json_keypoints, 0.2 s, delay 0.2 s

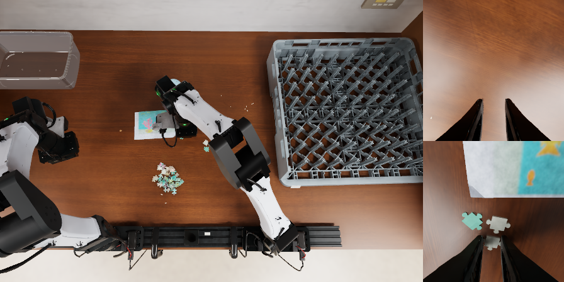R 349 25 13, -1 -2 -100, 100 6 -1, 20. L 245 378 71, 0 1 -100, 35 -94 -1, 24. Camera 32 -45 885, 30 -1 -95, 0 -100 1
{"right": {"points": [349.8, 27.2, 133.5, 328.7, 23.4, 13.7, 368.6, 25.7, 13.3]}, "left": {"points": [245.6, 376.6, 191.4, 252.7, 357.8, 71.0, 237.5, 398.8, 71.7]}}

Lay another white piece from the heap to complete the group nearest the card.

{"right": {"points": [349.5, 28.0, 136.2, 330.5, 25.7, 16.3, 367.2, 27.8, 16.1]}, "left": {"points": [245.6, 376.5, 191.2, 252.8, 357.8, 70.9, 237.8, 398.5, 71.5]}}
